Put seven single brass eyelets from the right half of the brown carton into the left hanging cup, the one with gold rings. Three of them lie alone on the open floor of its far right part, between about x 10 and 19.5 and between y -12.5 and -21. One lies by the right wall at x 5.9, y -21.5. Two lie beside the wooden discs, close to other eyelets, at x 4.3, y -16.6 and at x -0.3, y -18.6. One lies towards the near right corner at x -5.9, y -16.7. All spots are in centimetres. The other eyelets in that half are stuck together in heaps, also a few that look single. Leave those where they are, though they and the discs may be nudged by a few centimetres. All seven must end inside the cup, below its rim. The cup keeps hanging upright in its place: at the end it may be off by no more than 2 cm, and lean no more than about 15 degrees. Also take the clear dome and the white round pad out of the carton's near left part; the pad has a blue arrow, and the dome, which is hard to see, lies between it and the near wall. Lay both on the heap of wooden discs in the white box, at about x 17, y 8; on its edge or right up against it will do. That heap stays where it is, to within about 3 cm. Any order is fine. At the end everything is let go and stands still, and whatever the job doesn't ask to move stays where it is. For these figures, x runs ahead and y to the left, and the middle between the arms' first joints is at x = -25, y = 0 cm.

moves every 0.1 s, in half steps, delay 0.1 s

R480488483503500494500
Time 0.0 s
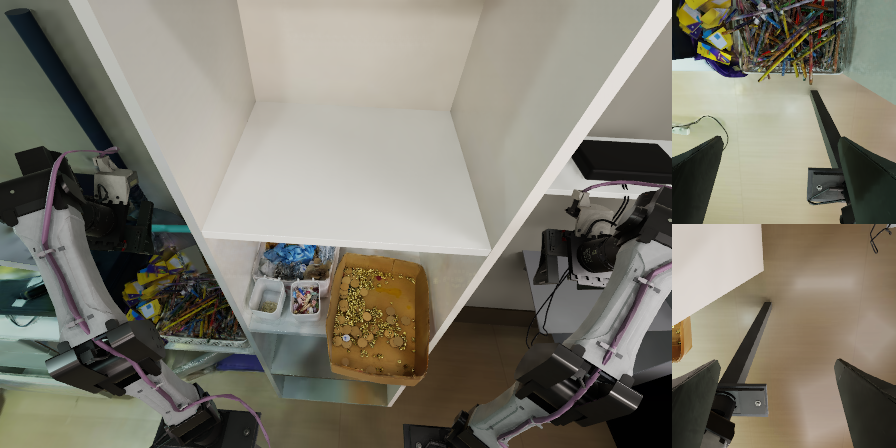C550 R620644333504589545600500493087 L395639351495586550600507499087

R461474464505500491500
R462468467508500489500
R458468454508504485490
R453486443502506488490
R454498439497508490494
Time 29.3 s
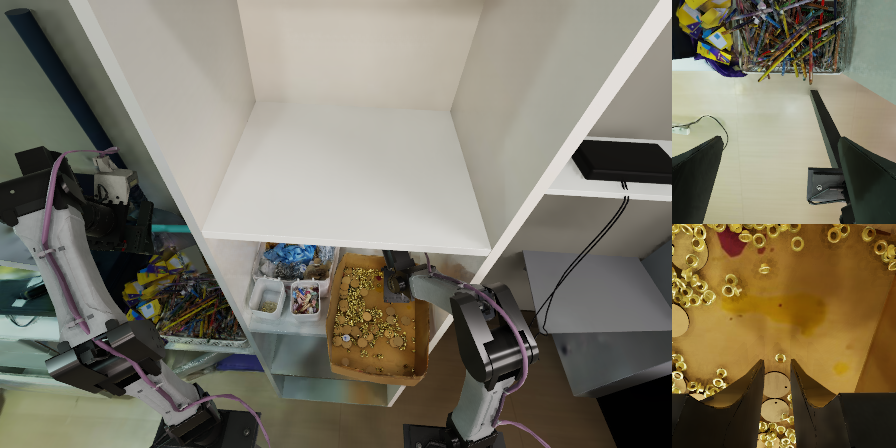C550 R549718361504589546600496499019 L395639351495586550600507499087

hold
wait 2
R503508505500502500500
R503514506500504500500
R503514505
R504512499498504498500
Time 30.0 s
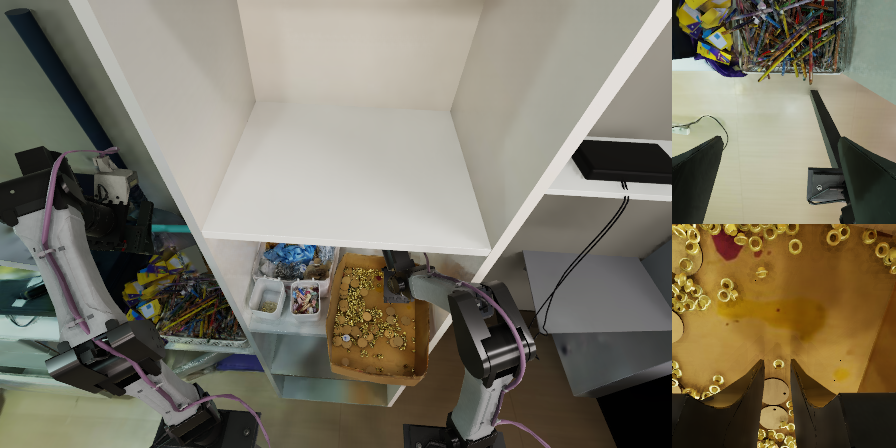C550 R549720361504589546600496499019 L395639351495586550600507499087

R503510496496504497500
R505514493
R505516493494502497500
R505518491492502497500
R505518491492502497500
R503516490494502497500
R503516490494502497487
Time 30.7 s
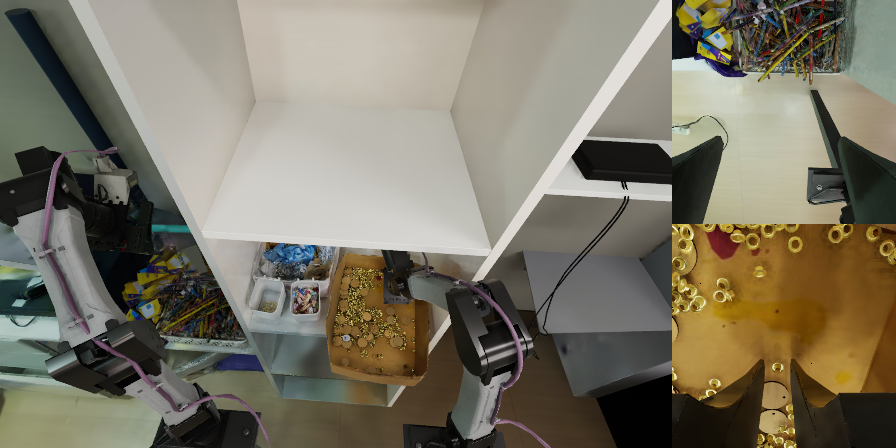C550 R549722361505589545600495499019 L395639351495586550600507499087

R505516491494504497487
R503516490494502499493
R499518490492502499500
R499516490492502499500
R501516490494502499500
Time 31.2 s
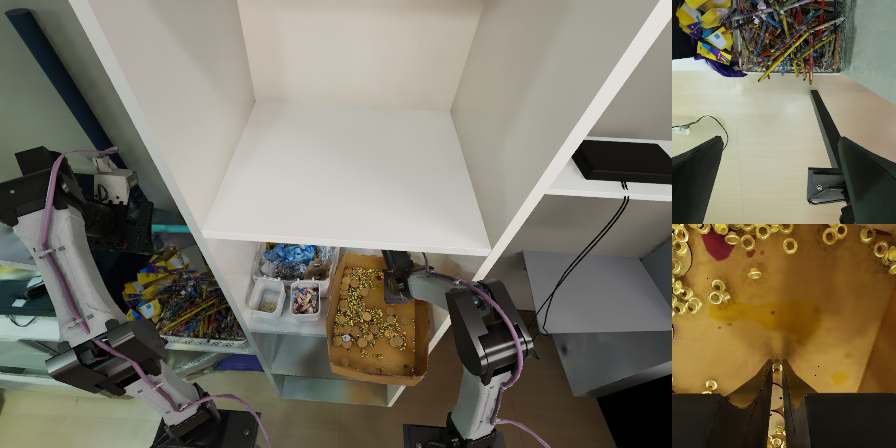C550 R550722361506589545600494498007 L395639351495586550600507499087

R499516490494502499500
R499518490492502499500
R499516490492502499500
R499516490494502499500
R499516490494502499500
R499518490492502499500
R499516490492502501500
R499516490494502501500
R496486499504500503500
R494456511512500504500
R486428512514500504500
R476398515515500506500
R441378516517500510500
R404366525522500515500
R390376521522502519500
R399392512520506519500
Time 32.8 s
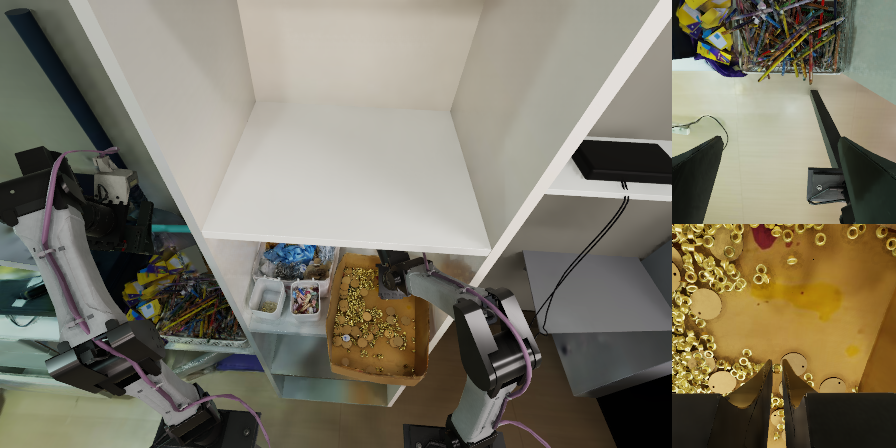C550 R542710360502589546600497502007 L395639351495586550600507499087

R414404506516510516500
R440420510514510512500
R436422509514510512500
R429428502512510512500
R417430499510510514500
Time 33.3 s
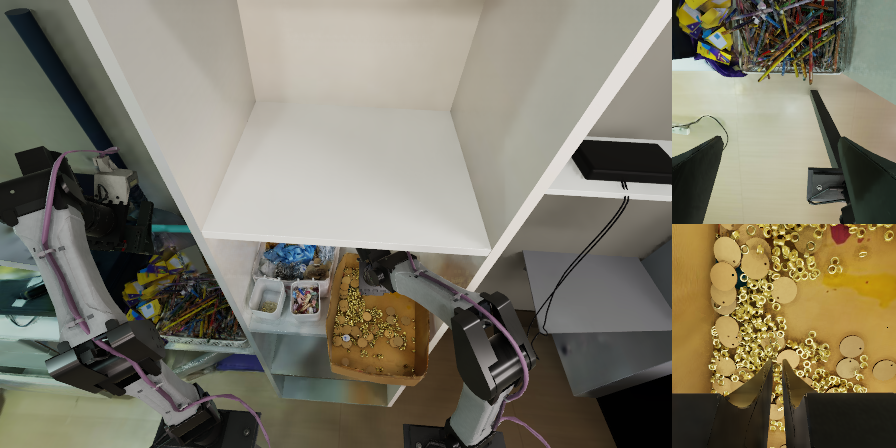C550 R527702358496588547600503502007 L395639351495586550600507499087

R412436496510510514500
R414446496509512511500
R416458492505512509500
R417460490507512509500
R414454492509512511500
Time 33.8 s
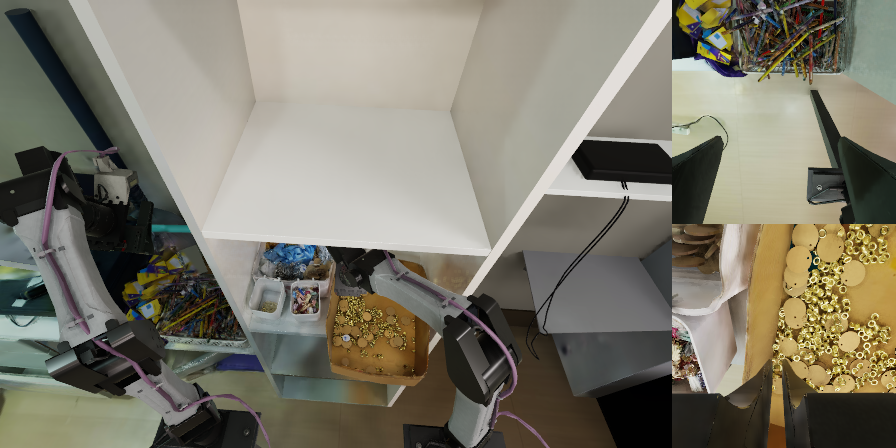C550 R511695353491588547600509502007 L395639351495586550600507499087

R412448492510512514500
R437456501509512511500
R437462499509512511500
R430466498507512509500
R410464492509510511500
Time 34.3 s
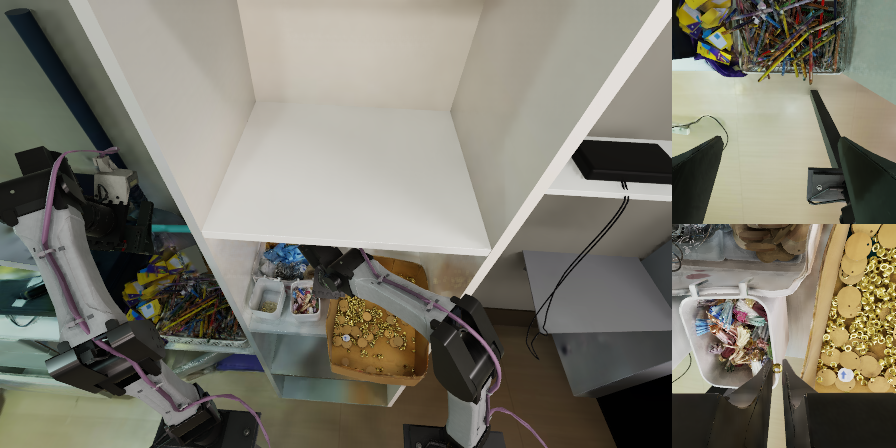C550 R495692350487587548599515500007 L395639351495586550600507499087

R432466497509510511500
R436468497507512511500
R430468496507512511500
R412468494508512513500
R432472493507510509500
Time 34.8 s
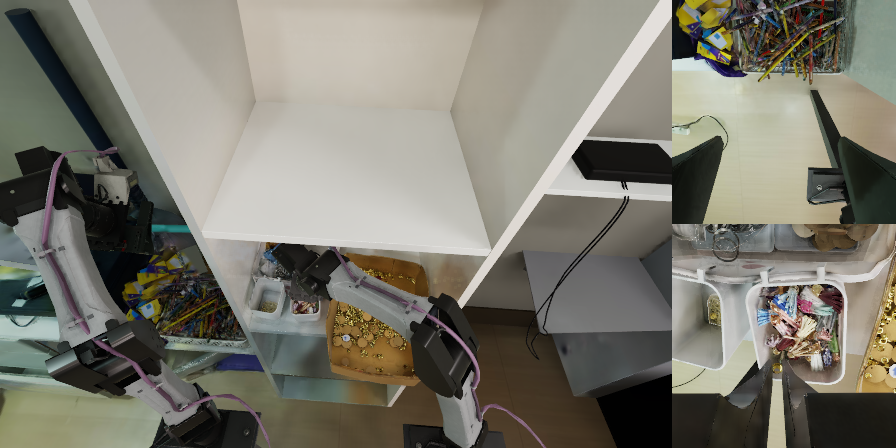C550 R480691347483586549598520499007 L395639351495586550600507499087

R434470495505512511500
R428468496504512513500
R410466494504512517500
R419488505491516519500
R432508525481520524500
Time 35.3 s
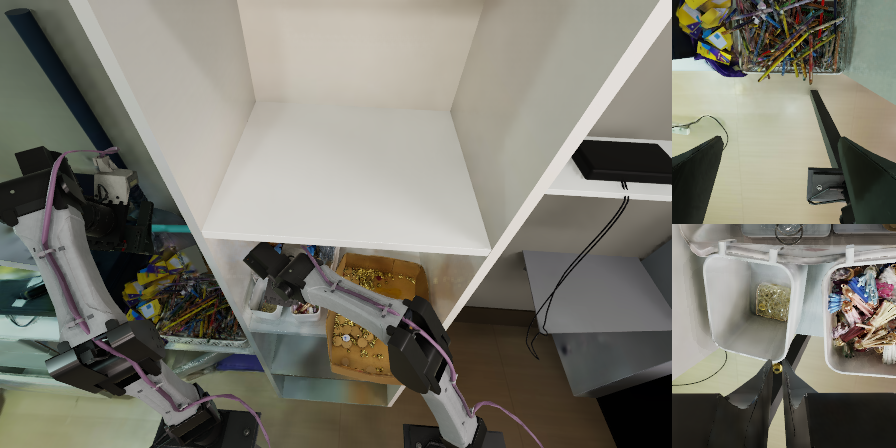C550 R467690344480586548597525496007 L395639351495586550600507499087

R448532537472522524500
R462546543468524526500
R474526529477518519500
R470520516483514518500
R462514513487512520500
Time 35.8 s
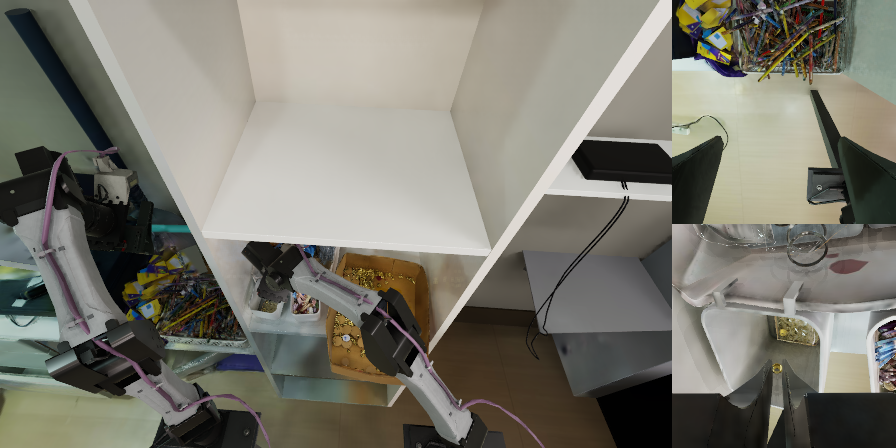C550 R461702351477591536593531480007 L395639351495586550600507499087

R466504509492510517510
R475494505496506512510
R481480507501506510508
R483470510503504510500
R484472510503504508500
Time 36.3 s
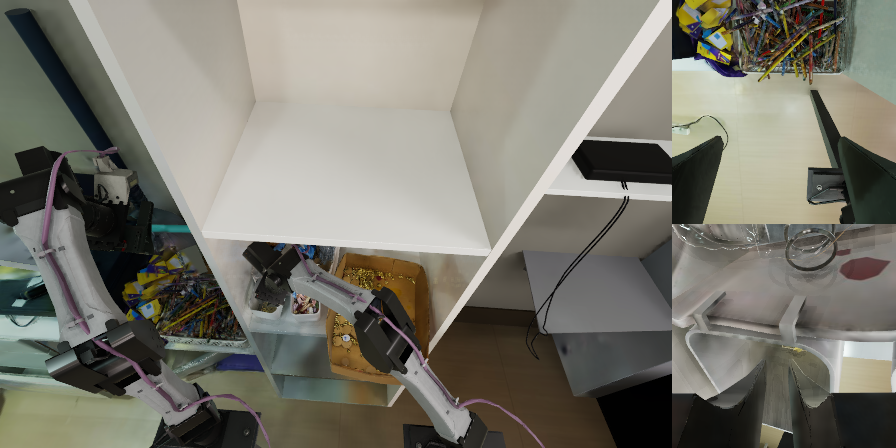C550 R458707350474592531591534476016 L395639351495586550600507499087

R486472510503504508500
R496440497510500503500
R506408485516496500500
R516378472529492496500
R523346465541488496500
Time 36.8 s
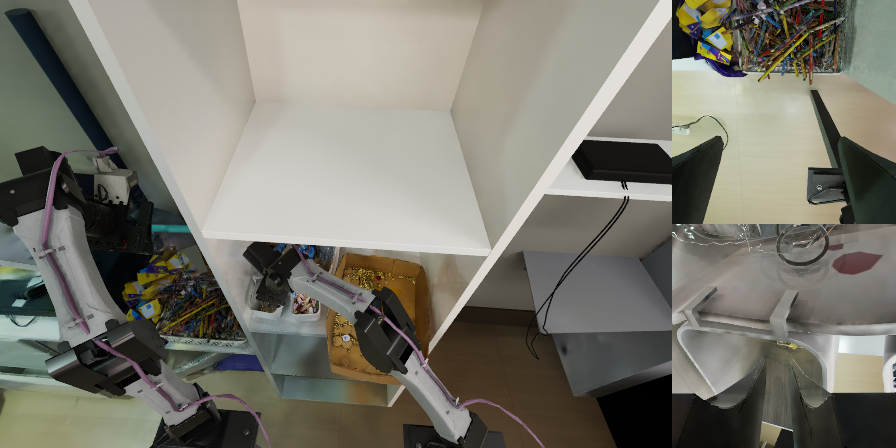C550 R459706349476592531592532477017 L395639351495586550600507499087

R536350461548484490500
R551376465548482486500
R574424488539484483500
R590456504529486482500
R597468513520484485500
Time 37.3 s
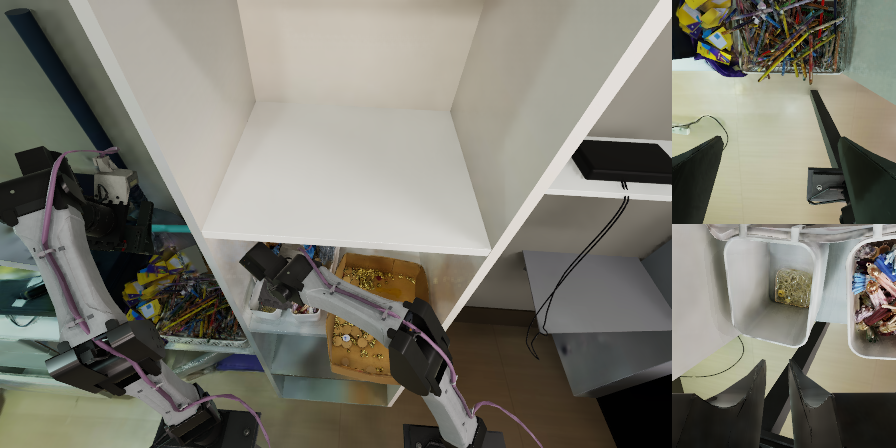C550 R467688341476586546595529495017 L395639351495586550600507499087

R572466516517490490500
R570462518515488492500
R573462512515486494500
R586466508513484494500
R565462509510488497500
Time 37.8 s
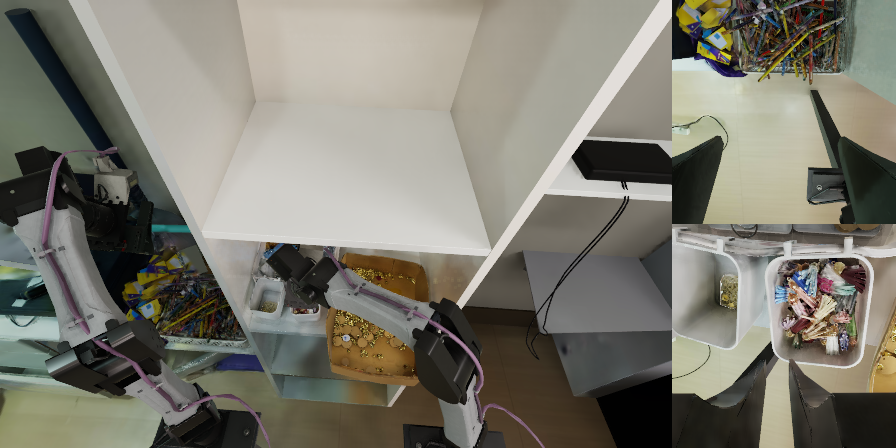C550 R485690344481585549598520505017 L395639351495586550600507499087

R562466507510484497500
R564476501510480497500
R577482499509478493500
R580486503511480493500
R578490503511478495500
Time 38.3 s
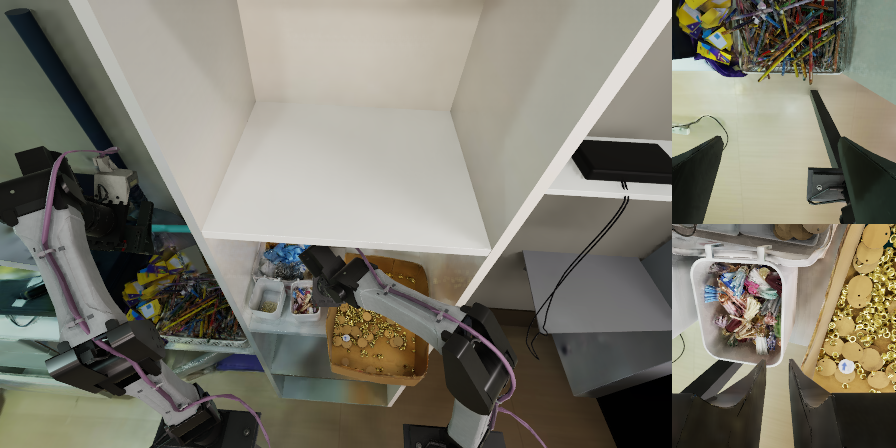C550 R498691346481585549598515513017 L395639351495586550600507499087

R579496501511478493500
R577500500511478493500
R575502500511478493500
R573504500511478493500
R573506500511478493500
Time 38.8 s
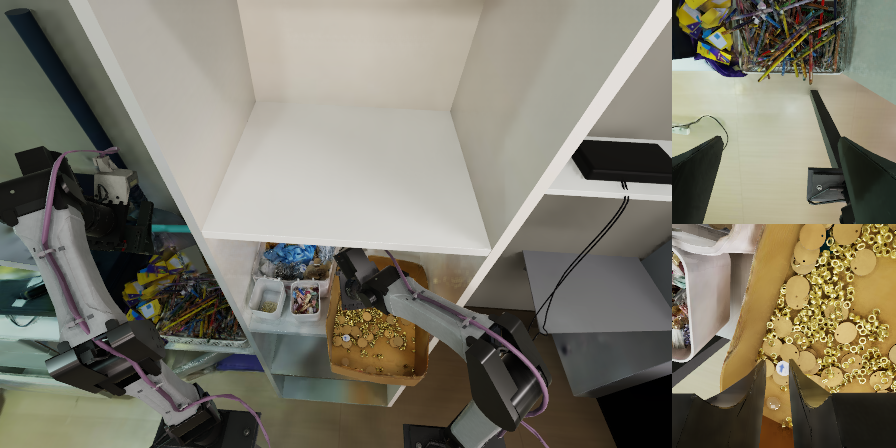C550 R516697347481585550597509523017 L395639351495586550600507499087

R573508500513478494500
R571510500513478494500
R571512500513478494500
R569514497513480494500
R567514497513480494500
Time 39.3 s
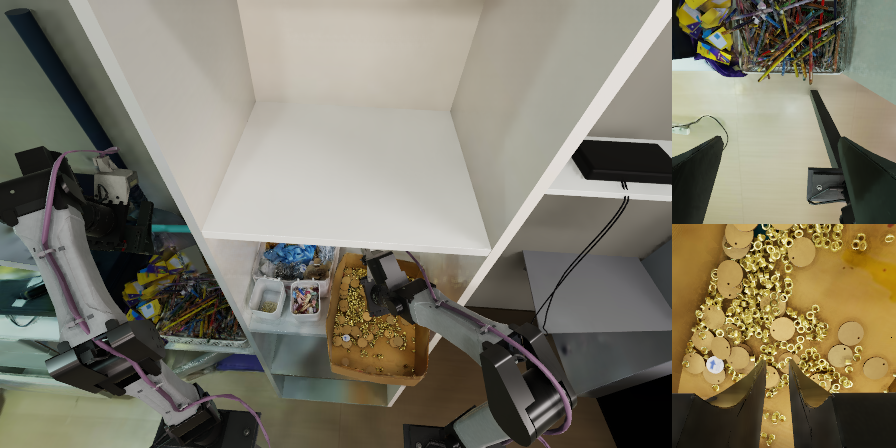C550 R533704348481583552595502532017 L395639351495586550600507499087

R565516497513480494500
R561516498513480494500
R553512497513482494500
R533500498510484497500
R514502498506488499500
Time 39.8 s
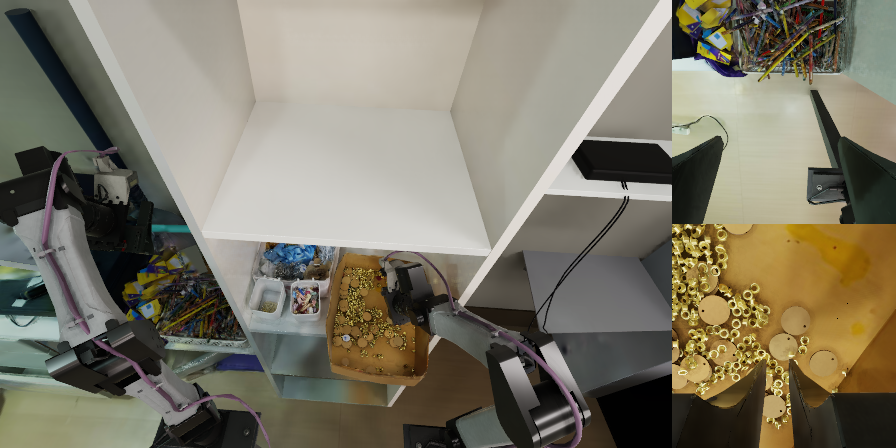C550 R547712347481582553592496539017 L395639351495586550600507499087

R504504499504490501500
R503510496502494500500
R505514497
R503516496498496500500
R503516494
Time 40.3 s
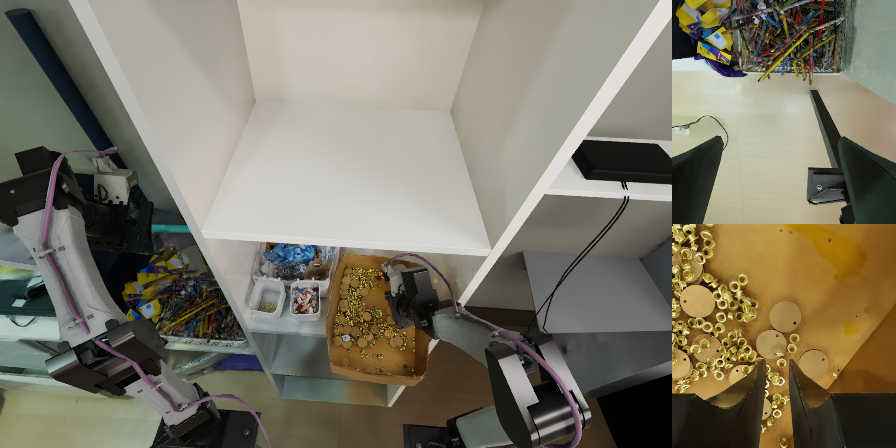C550 R549715347480582554590495542017 L395639351495586550600507499087

R503514496496498499500
R500508498
R500508498
R500508500
R500506500
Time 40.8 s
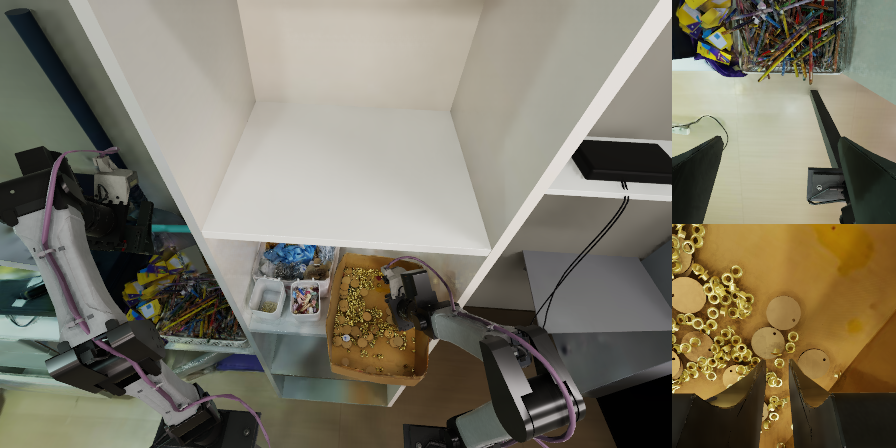C550 R550718346480583552590495543017 L395639351495586550600507499087

hold
hold
R498496500
R498496500
hold
hold
R498496502
R498496502
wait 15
R500506502
R502514502498502500500
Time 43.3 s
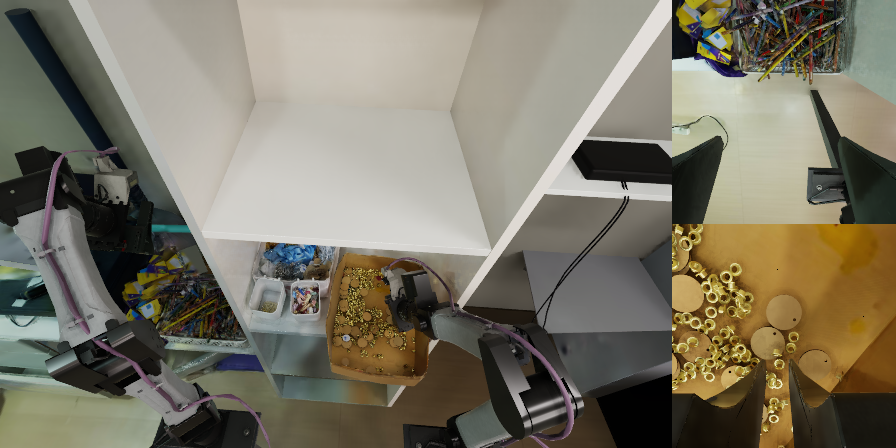C550 R550719346479583552590495543017 L395639351495586550600507499087

R502516498
R505524491492502497500
R506528489490502497500
R506534485488502496500
R506534485488502496500
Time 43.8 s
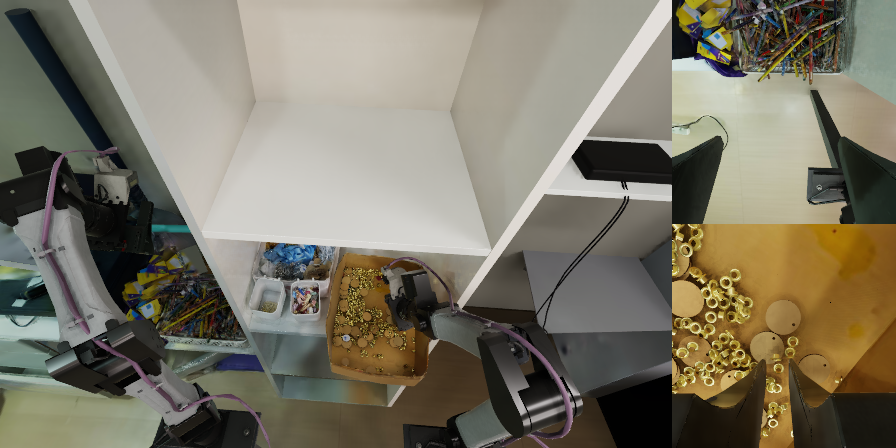C550 R550719346479583552590495543017 L395639351495586550600507499087

R506530485488502496500
R508526485488502496500
R506522485490502497489
R506520487490502497489
R506520487490502497500
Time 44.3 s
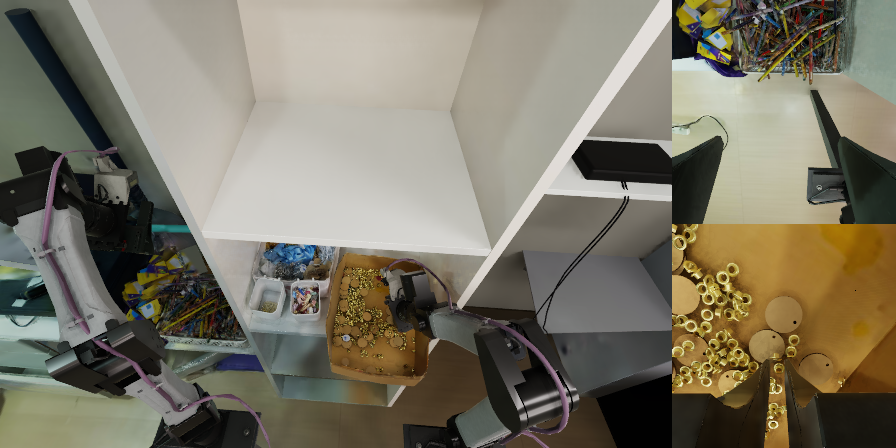C550 R550721346480584551590495543007 L395639351495586550600507499087

R506520487490502497500
R506520487490502497500
R506520487490502497500
R506520487490502497500
R506520487490502497500
R506520487490502497500
R506520487490502497500
R506520487490502497500
R506520487490502497500
R506520487490502497500
R506520487490502497500
R500492500502500500514
R492462511514498504514
R491438521516498504509
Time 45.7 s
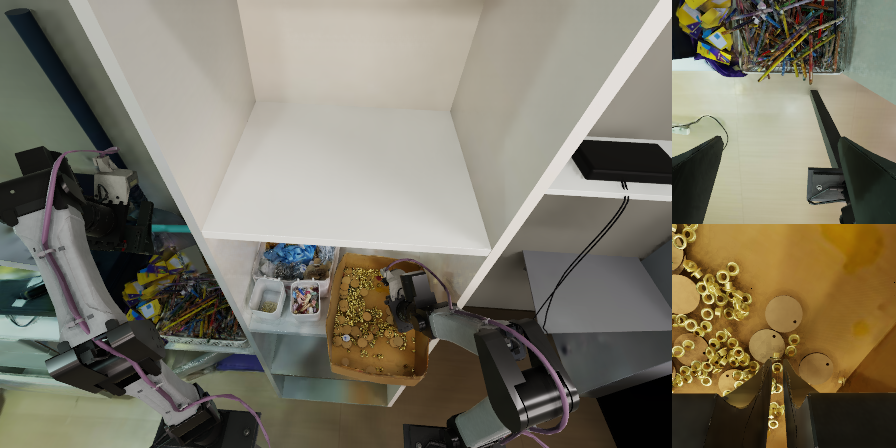C550 R550720346480584551590495543012 L395639351495586550600507499087

R488420529517500506500
R483436522512498504500
R477446523514496504500
R486478510508498503500
R494500503502498500500
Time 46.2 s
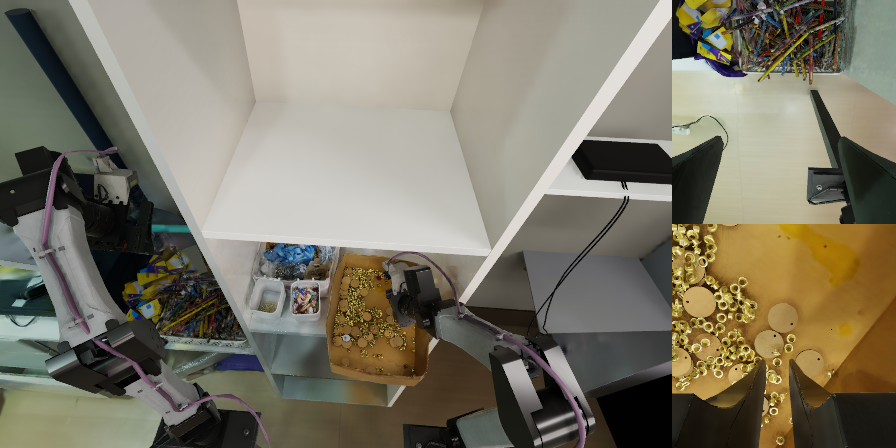C550 R549712347478580555590494544017 L395639351495586550600507499087

R500512500498500500500
R503520496496500499500
R503526492494500499500
R502532488492500499500
R504532486492500497500
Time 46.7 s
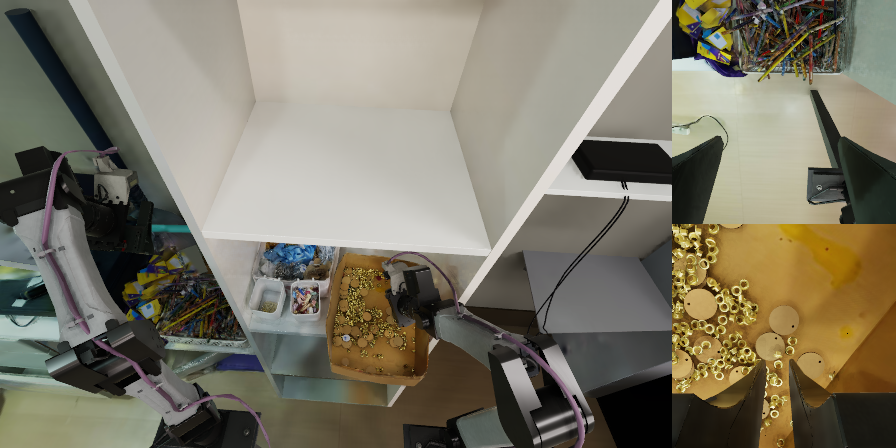C550 R549713348478580555590495544017 L395639351495586550600507499087

R506532487492500497500
R506526489494502497500
R505524491
R505524493
R505522495
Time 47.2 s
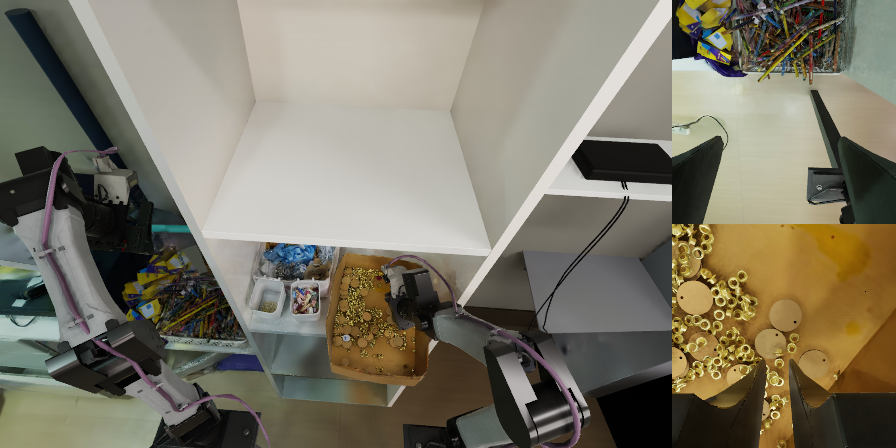C550 R549716346478581554590495544017 L395639351495586550600507499087

R505520493
R505516495
R505514495
R505514495
R505514495
R505514495
R505514495
R505512495
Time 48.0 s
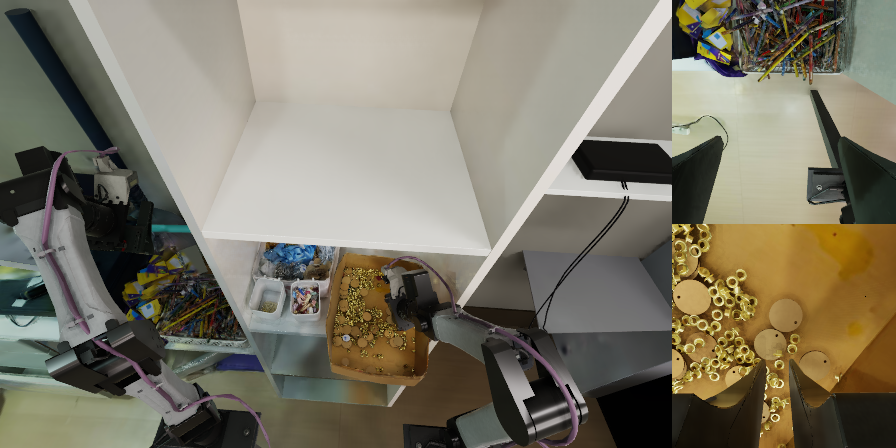C550 R550718346479582553590495544017 L395639351495586550600507499087

R504508499
R504504501
hold
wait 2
R504508503498504500500
R508514503496508497500
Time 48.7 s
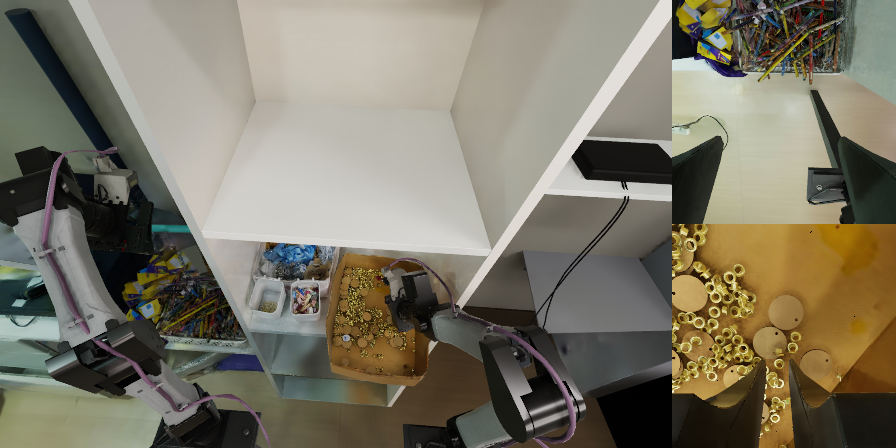C550 R550719346479583552590495544017 L395639351495586550600507499087

R508514503496508497500
R506510503498508498500
R504510501498506500500
R505512497494504499500
R505514493494504499500
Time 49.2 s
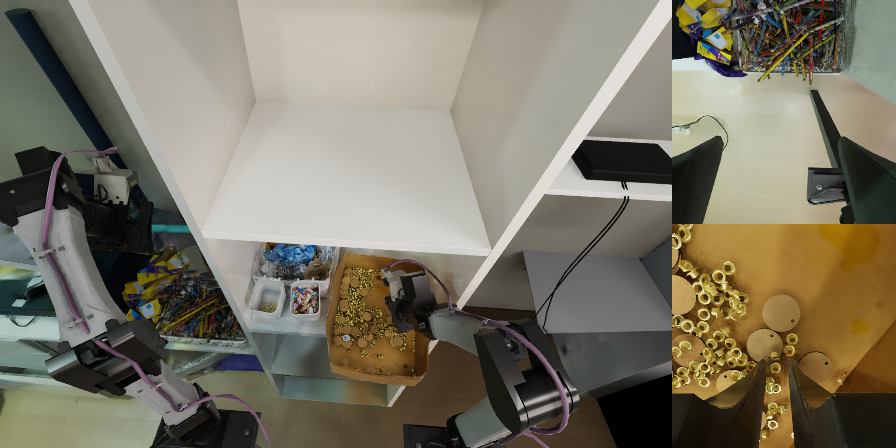C550 R551721346481584551591495542017 L395639351495586550600507499087

R505512493494504499500
R505512491492504497500
R505512491492504497500
R505512491492504497500
R505512491492504497500
R505512491492504497500
R505512491492504497500
R505512491492504497500
R505512491492504497500
R505512491492504497500
R505512491492504497489
R505512491492504497489
R503512490492502499495
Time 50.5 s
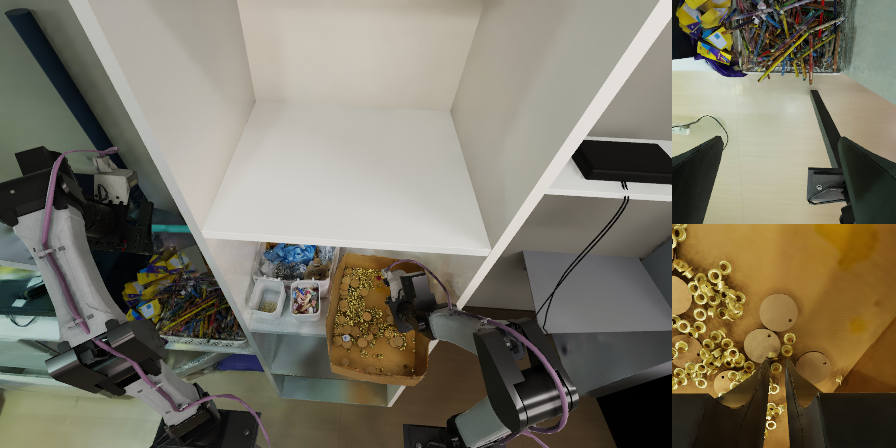C550 R551721346482584551591494541009 L395639351495586550600507499087

R501512490492502499500
R501512490492502499500
R501512490492502499500
R501512490492502499500
R499512490492502501500
R499512490492502501500
R502512488492502501500
R501512490492502499500
R501512490492502499500
R501512490492502499500
R501512490492502499500
R498486502504500503500
R496462514514500504500
R488432516513500506500
R479404519513500506500
R452402524509502507500
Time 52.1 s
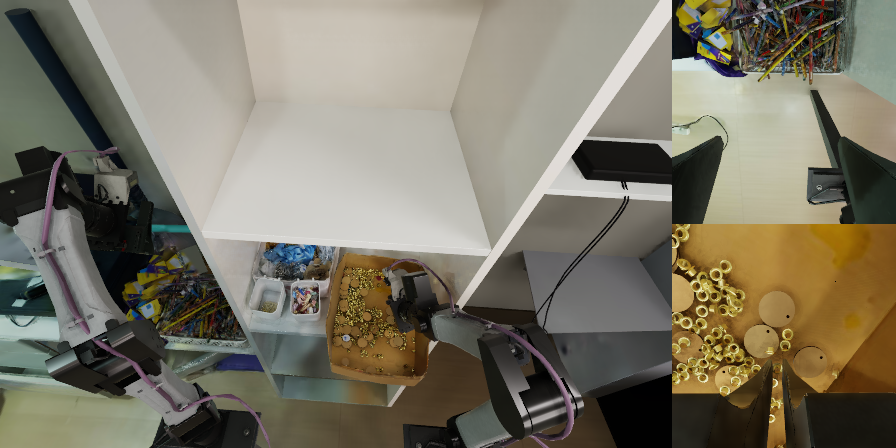C550 R552719345482584551591494541007 L395639351495586550600507499087

R424404538511506512500
R412416534507508511500
R414430524503514510500
R412440520499518510500
R415452513495518509500
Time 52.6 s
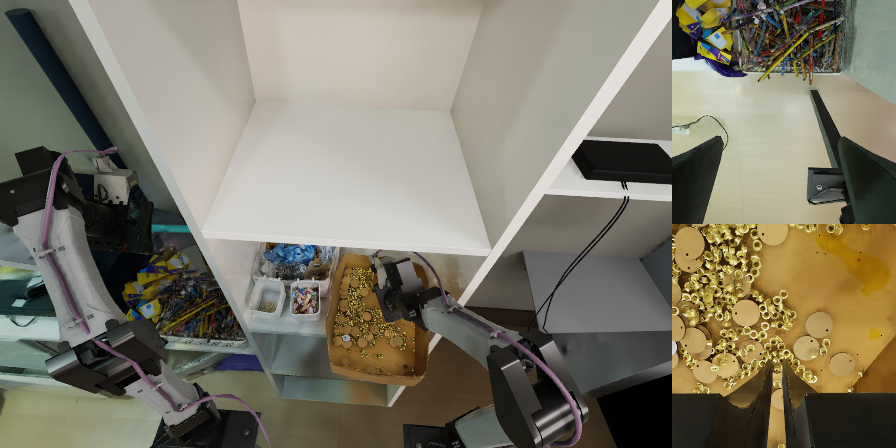C550 R538707347480584551591498541007 L395639351495586550600507499087

R415450513496520512500
R414442512498522512500
R410438512500522512500
R433448515503518510500
R436450513502518512500
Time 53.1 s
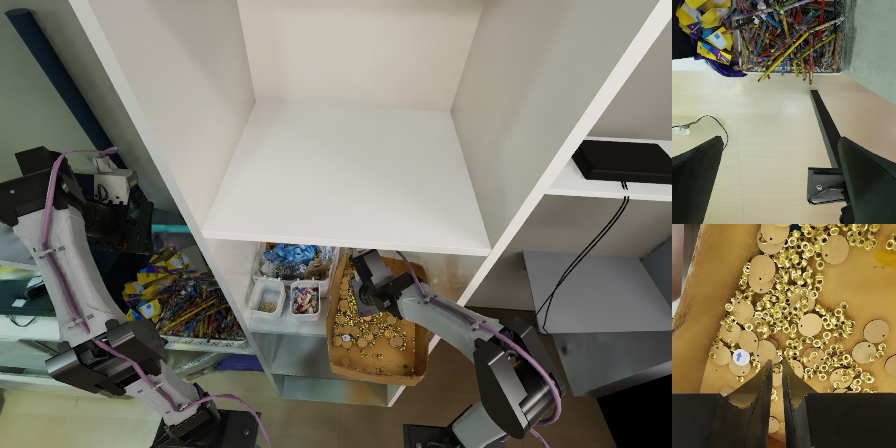C550 R522700346480586547594504534007 L395639351495586550600507499087

R430450509501520510500
R410444506500520512500
R430452509505516511500
R432454509504518513500
R428454506503520510500
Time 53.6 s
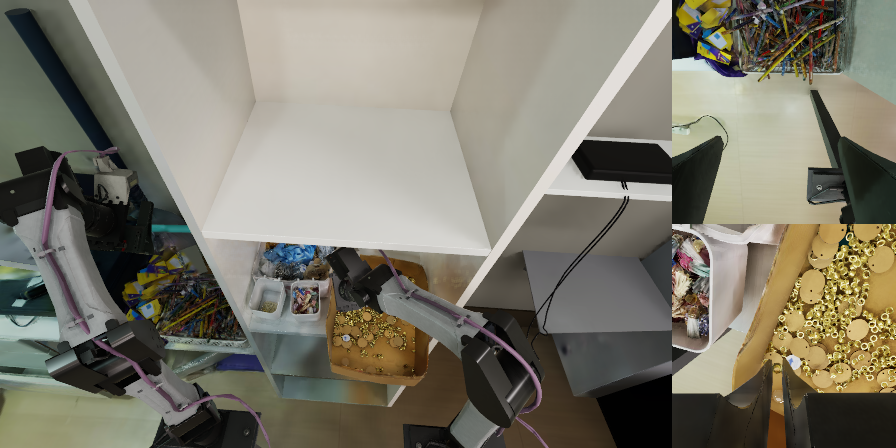C550 R510695345480586547596509526007 L395639351495586550600507499087

R410450506502520512500
R430456507503518510500
R430462507502518512500
R425464506502520512500
R407462503504522513500
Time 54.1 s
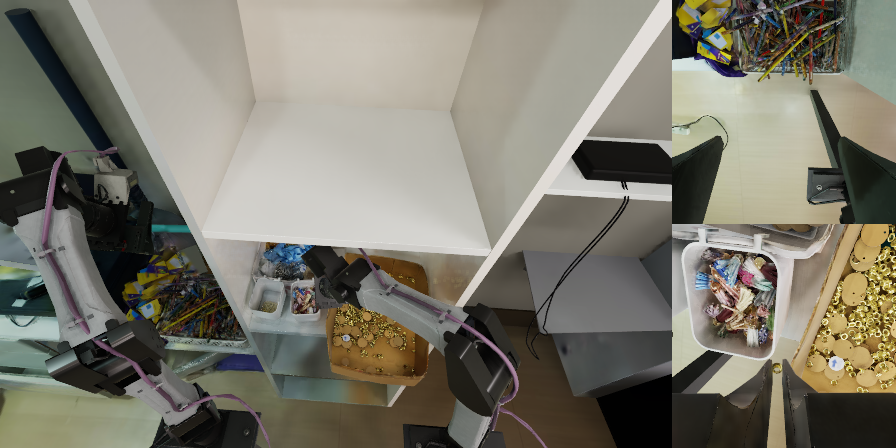C550 R497691344480586546598514518007 L395639351495586550600507499087

R431466503505518511500
R430468507504520513500
R424468508504522513500
R406468505504522515500
R429474500505516511500
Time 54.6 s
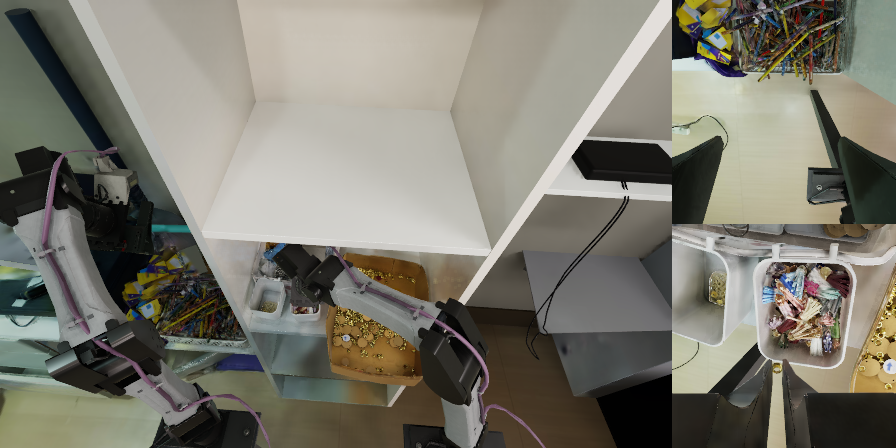C550 R480689343479585548598519508007 L395639351495586550600507499087

R431476505502520512500
R426476510502522514500
R408476509502524516500
R419498517489524519500
R433514533479526523500
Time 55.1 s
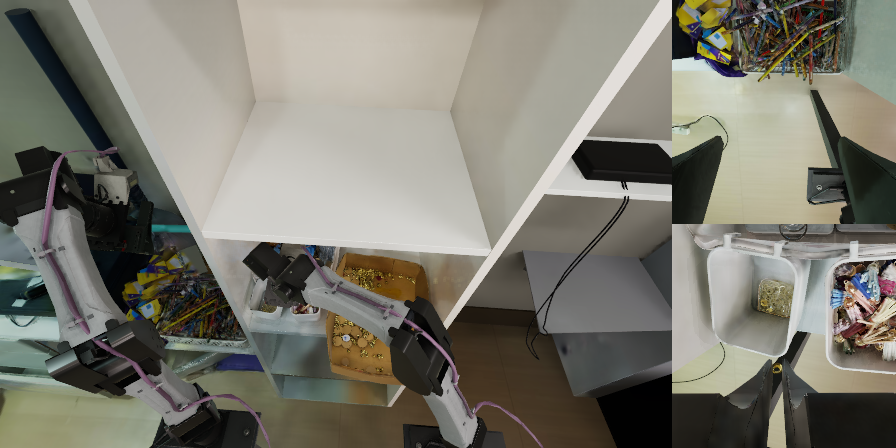C550 R467690344479585548597525498007 L395639351495586550600507499087

R450534540472524524500
R462548543468522526500
R472528526475516521500
R468524514481512520500
R458520508485510520500
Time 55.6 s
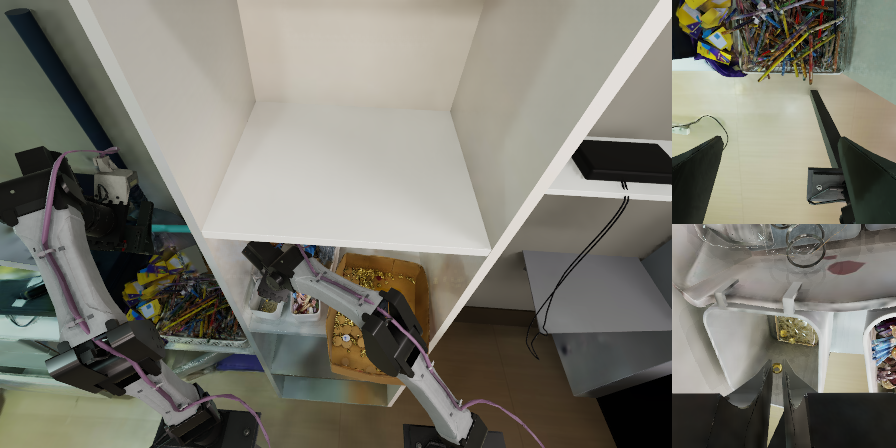C550 R461702351477591536592532479007 L395639351495586550600507499087

R463508507492506517513
R471498502494504511513
R479484503499502510509
R481476505501502508500
R483476506501502508500
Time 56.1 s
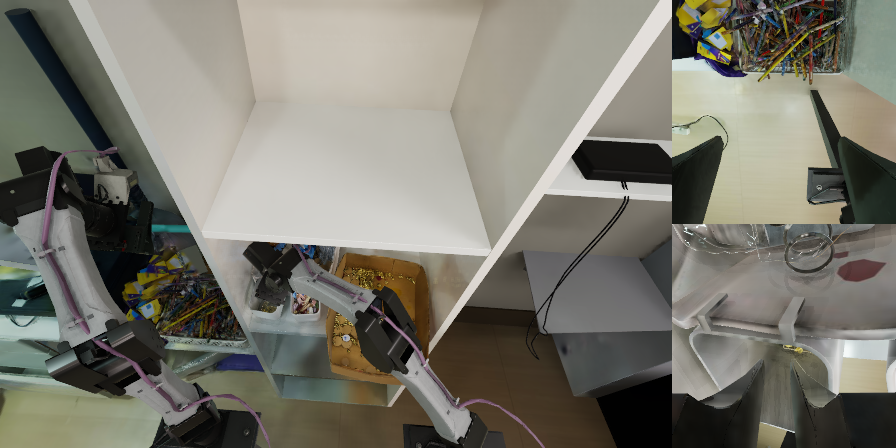C550 R458706351475591532591534475019 L395639351495586550600507499087

R483476506503500508500
R495448491508496503500
R507414479514492498500
R517384464525488493500
R524352457539484493500
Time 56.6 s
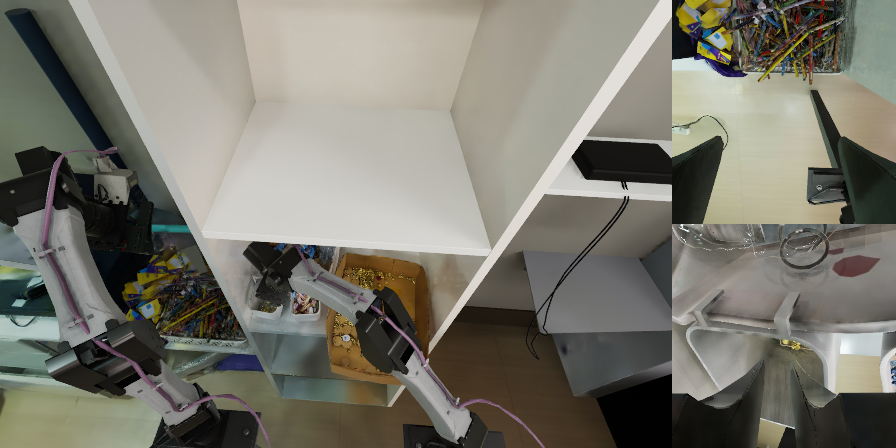C550 R459705350476592532591532476019 L395639351495586550600507499087

R538356459548482490500
R554384471549482485500
R574430504539488481500
R587464526529492480500
R590476535521492483500
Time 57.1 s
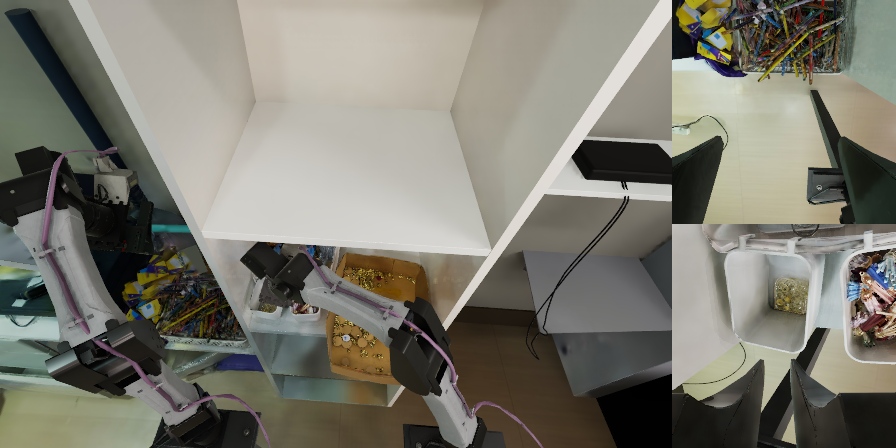C550 R467688343478585548595529493019 L395639351495586550600507499087

R574472532516494488500
R572462532515494492500
R573460530515494492500
R582462532515492492500
R565464527513494494500
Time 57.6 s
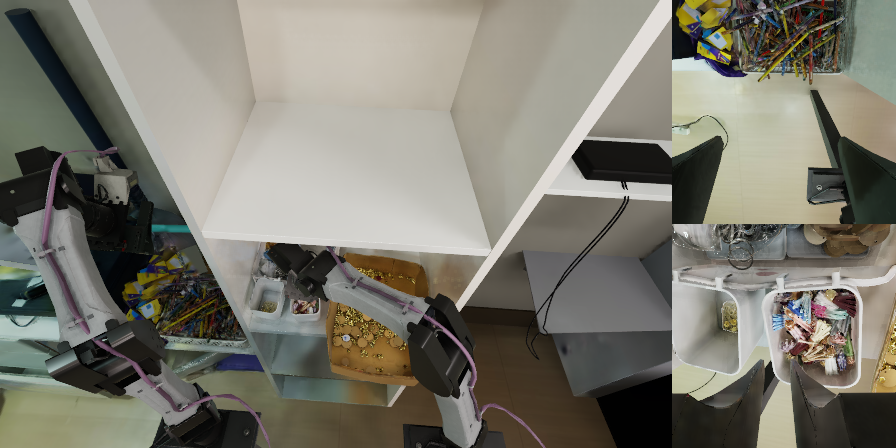C550 R483690350484584552598521496019 L395639351495586550600507499087

R565468523513492494500
R568472521511490493500
R578476523511490491500
R581478529511490491500
R577482531509490491500
